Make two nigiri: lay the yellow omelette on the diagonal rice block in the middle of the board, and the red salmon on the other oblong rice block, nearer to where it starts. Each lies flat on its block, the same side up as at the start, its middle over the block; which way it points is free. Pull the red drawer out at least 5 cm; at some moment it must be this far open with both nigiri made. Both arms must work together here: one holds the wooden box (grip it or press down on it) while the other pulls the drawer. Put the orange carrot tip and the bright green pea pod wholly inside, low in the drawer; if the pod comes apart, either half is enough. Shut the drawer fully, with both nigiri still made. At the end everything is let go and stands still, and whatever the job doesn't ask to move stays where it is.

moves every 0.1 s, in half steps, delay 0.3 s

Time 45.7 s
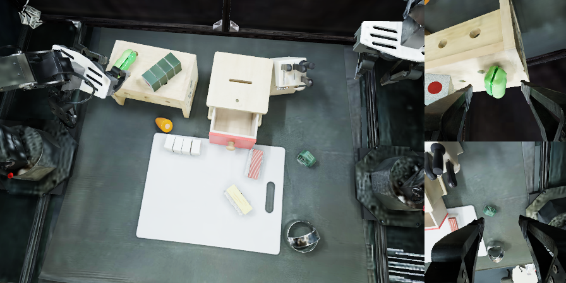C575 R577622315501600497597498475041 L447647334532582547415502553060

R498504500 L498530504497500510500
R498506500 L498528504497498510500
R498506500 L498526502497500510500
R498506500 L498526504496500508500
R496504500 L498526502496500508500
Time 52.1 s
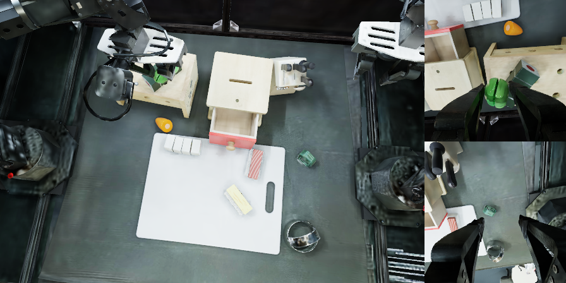C575 R577623315502600497597497475041 L481630316513598487404516524029

L582512461472494504490
L582512461472492504490
L582512461474492503490
L578510464476494503490
L555506473482498501490
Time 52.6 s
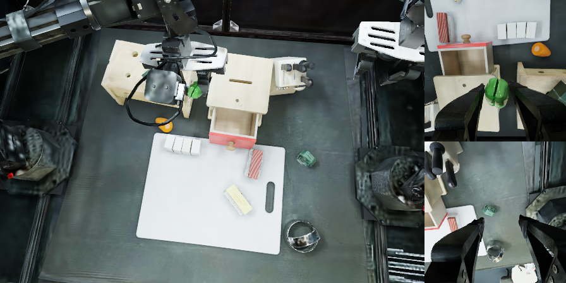C575 R577623315502600497597497475041 L498632309511594469402516515029

L545508478484498501490
L543508480484496501490
L543510480486496501490
L537508482486496501490
L531506484488498501490
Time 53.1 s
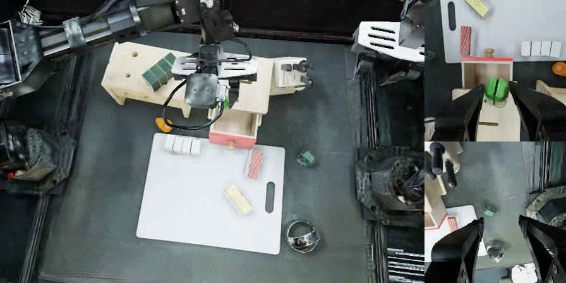C575 R577623315502600497597497475041 L510635303510590457402515508029

L522508491492500498490
L516510493
L512512493
L510516493
L510520493
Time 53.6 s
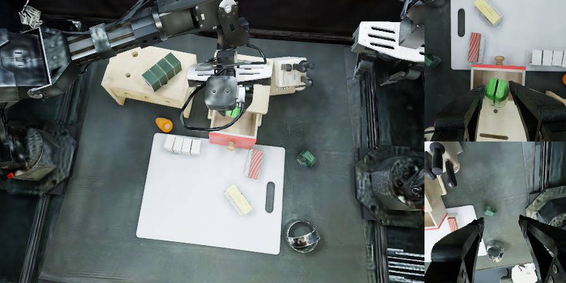C575 R577623315502600497597497475041 L514637301510587452401514505029

L508516494
L504512494
L502508494
L502508496
L504506494
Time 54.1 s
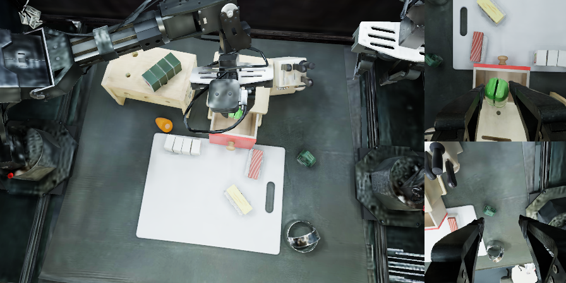C575 R577623315502600497597497475041 L516639301511587452401515505029

L502504496
L502506494
L502504496
L502504496
L502504496
L502504496
L502504496
L502504498
L502504498
L502504496
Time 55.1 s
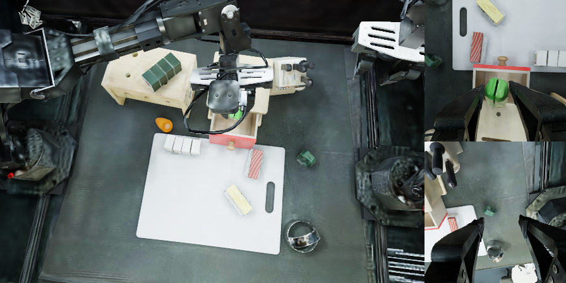C575 R577623315502600497597497475041 L516639300511587452401515505029

L502504498
L502504498
L502504496
L502502498
hold
hold
L502504496
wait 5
L502516500502500502490
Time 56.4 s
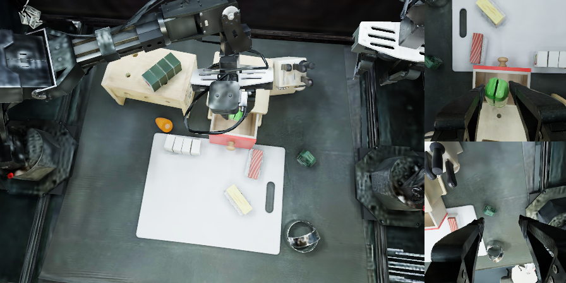C575 R577623315502600497597497475041 L516640300511587451401515506029

L500532502504502506490
L500542502506504508490
L498548502507504510490
L498550502507504510490
L500550502508504508490
L500544506514504505490
L500540506518504505490
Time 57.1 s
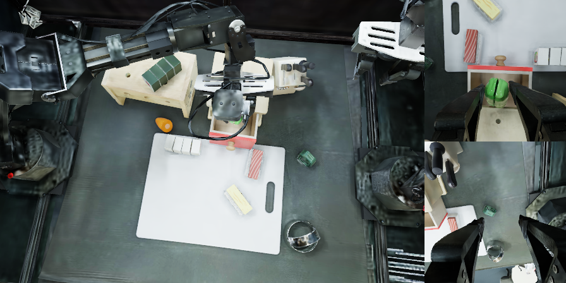C575 R577623315502600497597497475041 L516648300505589454401510508029

L501536510524504503490
L501536512526502503490
L503536514530502502490
L503534516530502502490
L505534518530502500490
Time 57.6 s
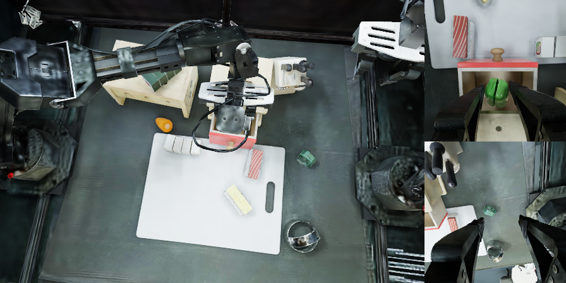C575 R577623315502600497597497475041 L517657301501594466401506513029

L505532518530500498490
L505532520534500492490
L507528518535500488490
L509514518537502484490
L509502516533500482490
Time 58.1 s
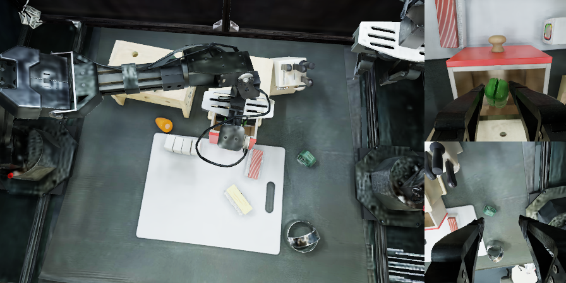C575 R577623315502600497597497475041 L518666305501599488401502516029

L509494514525500485490
L509492514521500487490
L507490516521500487490
L507492516523500487490
L507490512517500489490
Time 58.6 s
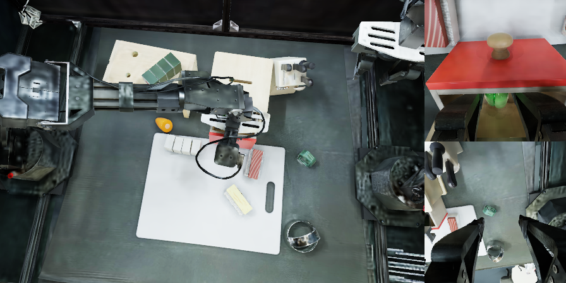C575 R577623315502600497597497475041 L519672307508599509402507518029

L507490512514500491490
L506492508514500491490
L504488506510500491490
L502486504506500494490
L500486502
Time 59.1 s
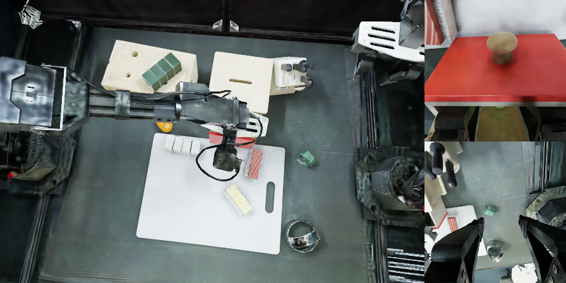C575 R577623315502600497597497475041 L520674309514597521402510519029

L500486504
L500486502
L502484502
L500486502
L500486502
L502484502
L502484500
L500484502
L500486502
L502484502
L500486502
L500486502
L500486502
L502484502
L502484502
L500486502
L500486502
L502484502
L502484502
L500486502
L500486500
L500486502
L500484502502500498514
L502484502502500498508
L502484502
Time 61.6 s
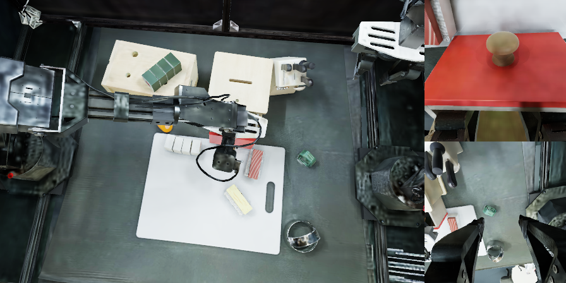C575 R577623315502600497597497475041 L521674309515596522403511520029

L504484502
L504484502
L504484502
L504484502
L504484502
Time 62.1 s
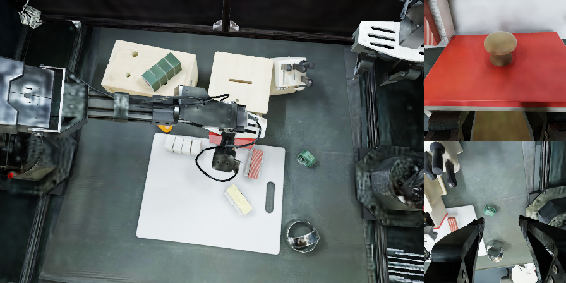C575 R577623315502600497597497475041 L520674309514596522402510520037

L504484502
L502468502
L498452502
L496438502
L498430502
L500426500
L498428502
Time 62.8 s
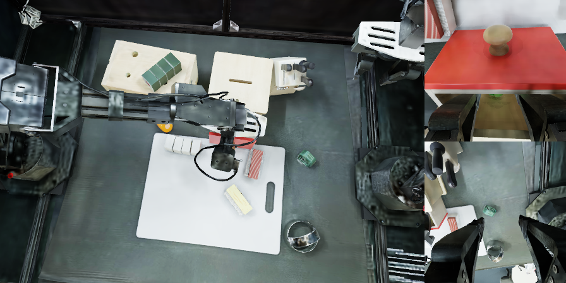C575 R577623315502600497597497475041 L519668309514596523402510520037

L500428502500498496500
L500426502502496498500
L492424502508484498500
L484424501514474499500
L464460494518468499500
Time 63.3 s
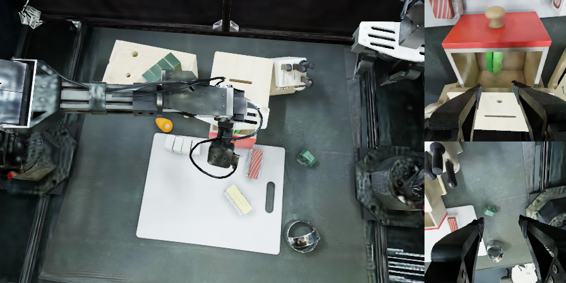C575 R577623315502600497597497475041 L518654309515596523402510518037

L443496491518468501500
L448516493514476501500
L442532495512478503500
L436538496514476503500
L434542494514476503500
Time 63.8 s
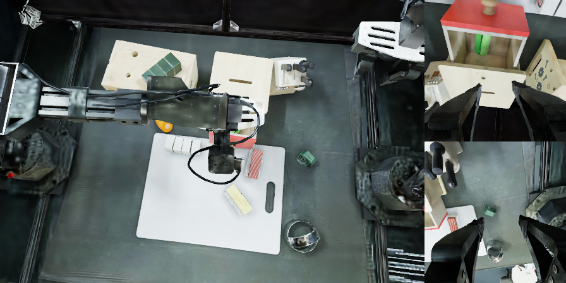C575 R577623315502600497597497475041 L509647308508593536400509498037

L429544492514476503500
L430544494514476503500
L430544494514476503500
L430544494514476505500
L430546494514476505500
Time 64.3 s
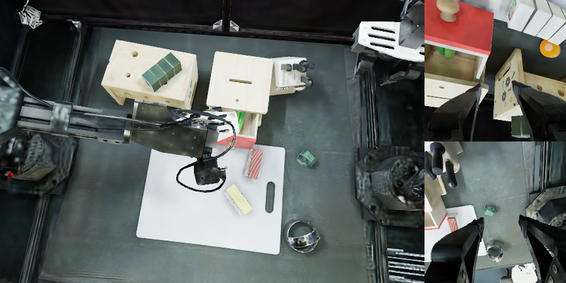C575 R577623315502600497597497475041 L494655306498589545403509478037

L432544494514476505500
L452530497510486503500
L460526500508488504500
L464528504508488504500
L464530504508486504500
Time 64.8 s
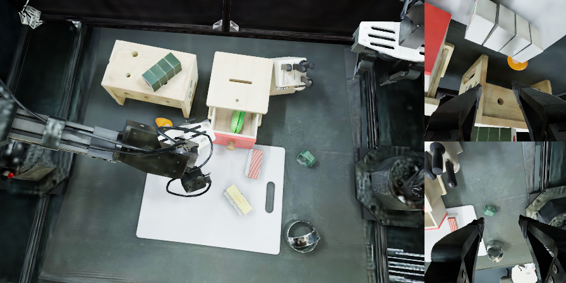C575 R577623315502600497597497475041 L480663304489585551408510462037

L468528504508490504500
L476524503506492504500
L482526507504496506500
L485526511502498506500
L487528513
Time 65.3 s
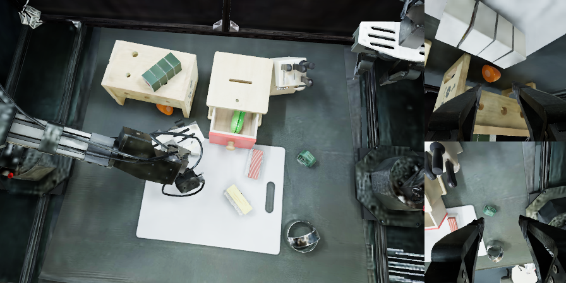C575 R577623315502600497597497475041 L474667304484583554412513455037

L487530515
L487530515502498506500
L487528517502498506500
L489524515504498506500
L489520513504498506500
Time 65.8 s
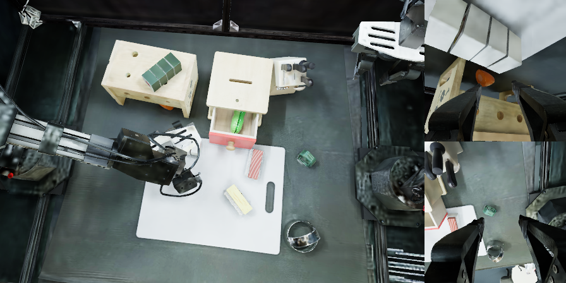C575 R577623315502600497597497475041 L473669304485583553412513455037

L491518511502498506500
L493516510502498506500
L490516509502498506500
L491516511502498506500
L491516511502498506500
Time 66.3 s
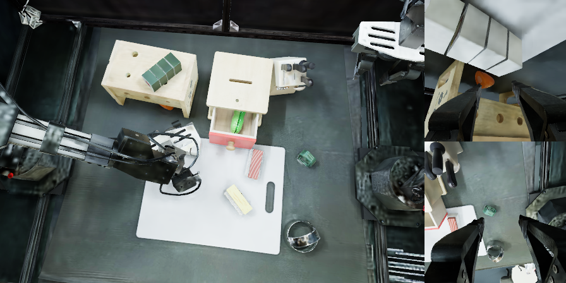C575 R577623315502600497597497475041 L473670304485583554412513455037

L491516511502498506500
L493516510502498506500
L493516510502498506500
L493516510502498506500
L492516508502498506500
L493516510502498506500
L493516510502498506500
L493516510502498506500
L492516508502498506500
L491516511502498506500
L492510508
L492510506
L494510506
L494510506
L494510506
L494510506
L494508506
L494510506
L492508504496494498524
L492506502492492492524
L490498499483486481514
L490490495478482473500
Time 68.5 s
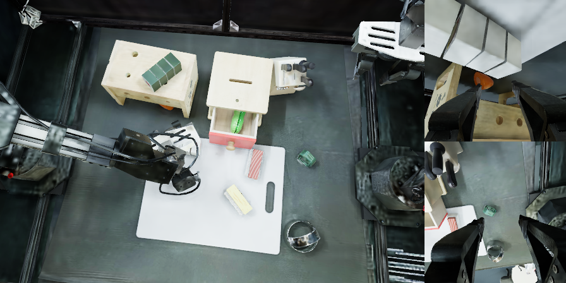C575 R577623315502600497597497475041 L472671305484583553412512455047

L488490493474480469500
L487490491474480469500
L488492493474478469500
L487494491474476469500
L486494493474476471500
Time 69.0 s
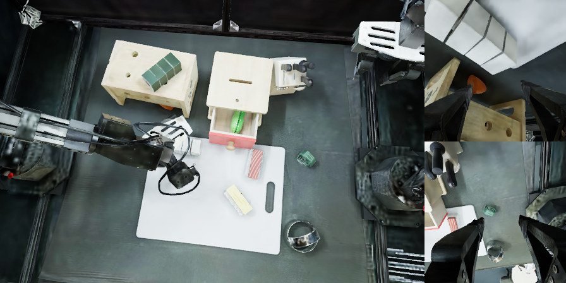C575 R577623315502600497597497475041 L470669303496592538421520443060

L486496493474476471500
L488498493476474471500
L488498493476472471500
L488498495476472471500
L488500497476472471500
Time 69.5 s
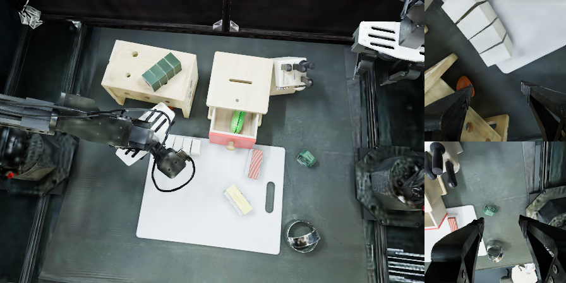C575 R577623315502600497597497475041 L468667301514597521437525426060

L488500497476470471500
L488502495476470473500
L488502497478470473500
L490502497478470473500
L490504501478468473500
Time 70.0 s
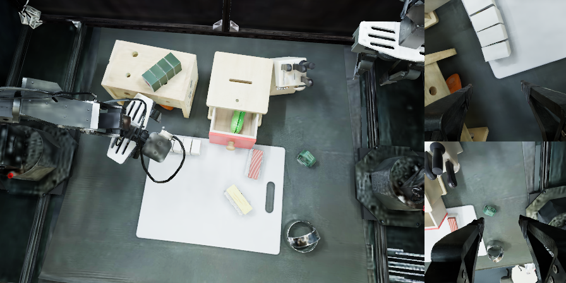C575 R577623315502600497597497475041 L465665299533594509460522411060

L490504503478468473500
L490506503479468475500
L490506503479466475500
L488508505479466475500
L488508507481466475500
